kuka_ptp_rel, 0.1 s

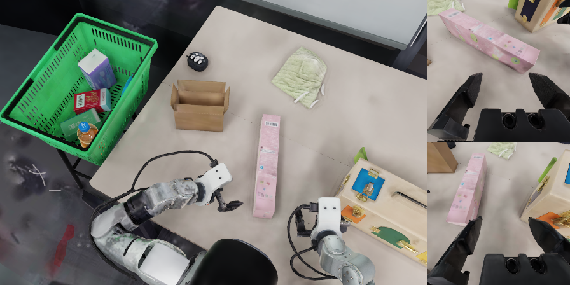R joints -28 -42 13 -29 87 69 -38, 305 -81 103, 67 37 -64, 47 -88 -1, 79. L joints 1 60 -1 -35 -64 51 -4, 264 124 79, 60 -52 -61, -59 -80 10, 78. Camera -68 -10 1060, 39 22 -89, 50 -87 0

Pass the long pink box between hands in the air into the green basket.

R: PTP_REL {A1 -2.49, A2 3.83, A3 2.25, A4 1.93, A5 1.31, A6 -0.03, A7 -4.47}
L: PTP_REL {A1 2.68, A2 0.49, A3 3.97, A4 2.47, A5 -1.30, A6 -1.96, A7 -3.95}
L: GRIP(79.0)
